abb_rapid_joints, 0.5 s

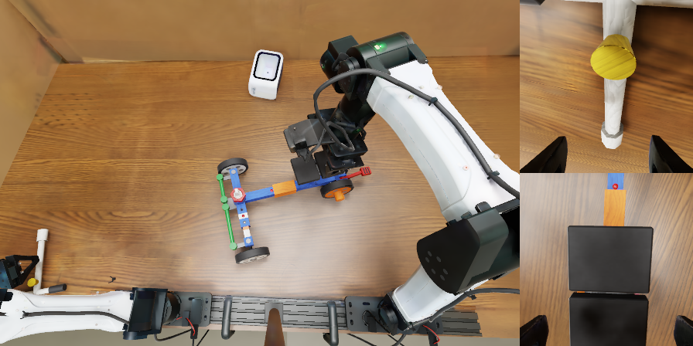R joints 21 106 104 -90 -14 -86, 303 -94 214, -9 20 -98, 96 29 -3, 79. L joints 89 116 79 -54 27 -105, 89 612 59, 46 -4 -89, -18 97 -14, 49. Camera 42 6 748, 38 5 -92, 2 -100 -5
T_ROB_R: MoveAbsJ [20.8,106.3,103.7,-90.2,-13.5,-85.6], vmax, fine, tool0;
T_ROB_R: g_MoveTo 79.2;
T_ROB_L: MoveAbsJ [88.8,116.4,78.8,-54.0,27.4,-104.5], vmax, fine, tool0;
T_ROB_L: g_MoveTo 48.5;

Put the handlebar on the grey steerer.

T_ROB_R: g_MoveTo 80.3;
T_ROB_L: MoveAbsJ [88.5,117.0,77.3,-51.5,26.9,-104.9], vmax, fine, tool0;
T_ROB_L: g_MoveTo 40.3;
